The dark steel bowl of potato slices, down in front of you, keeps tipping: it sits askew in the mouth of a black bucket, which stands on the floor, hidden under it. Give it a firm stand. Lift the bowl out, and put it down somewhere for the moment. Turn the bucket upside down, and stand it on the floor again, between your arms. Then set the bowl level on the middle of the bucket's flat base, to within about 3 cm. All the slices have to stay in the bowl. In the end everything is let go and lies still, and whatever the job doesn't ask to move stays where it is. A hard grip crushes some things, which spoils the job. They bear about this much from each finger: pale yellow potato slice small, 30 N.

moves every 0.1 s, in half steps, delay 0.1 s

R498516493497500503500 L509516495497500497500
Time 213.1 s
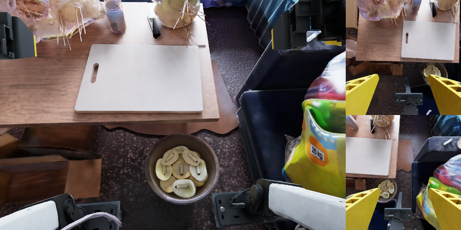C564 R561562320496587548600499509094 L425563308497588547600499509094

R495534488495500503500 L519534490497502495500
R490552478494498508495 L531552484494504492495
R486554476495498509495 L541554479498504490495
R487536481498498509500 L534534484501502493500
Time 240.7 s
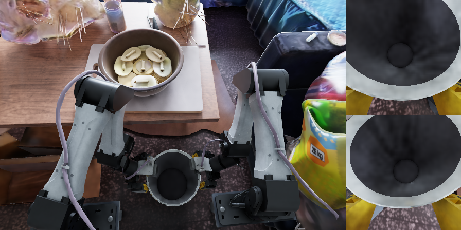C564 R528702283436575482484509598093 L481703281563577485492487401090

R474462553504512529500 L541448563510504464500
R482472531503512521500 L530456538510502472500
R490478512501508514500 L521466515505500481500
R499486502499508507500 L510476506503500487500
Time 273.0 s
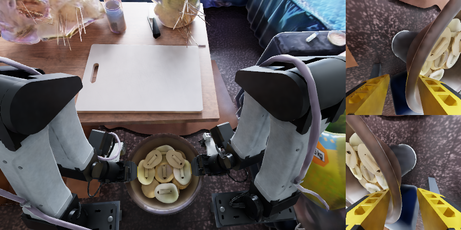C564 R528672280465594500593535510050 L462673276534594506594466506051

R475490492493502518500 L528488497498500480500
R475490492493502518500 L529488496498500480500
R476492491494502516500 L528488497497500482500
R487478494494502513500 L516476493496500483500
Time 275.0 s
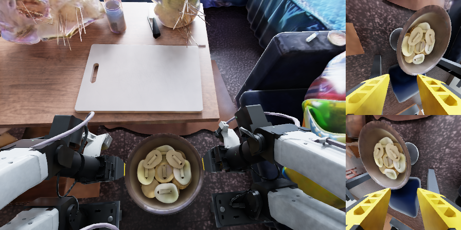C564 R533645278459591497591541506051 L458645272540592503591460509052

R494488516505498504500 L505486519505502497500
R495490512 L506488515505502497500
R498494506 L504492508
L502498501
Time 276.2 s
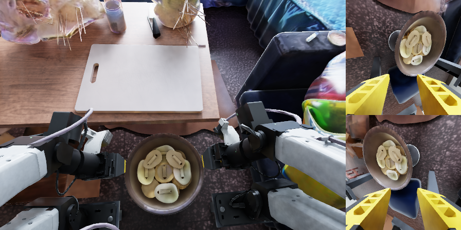C564 R532643280457590498590543508051 L459643274542591505590458507052

hold
hold
hold
hold
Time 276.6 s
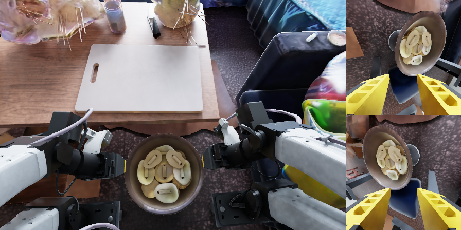C564 R532643280457590498590543508051 L459643274542591505590458507052

hold
hold
hold
hold
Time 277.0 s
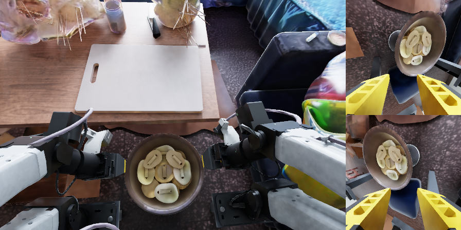C564 R532643280457590498590543508051 L459643274542591505590458507052

done
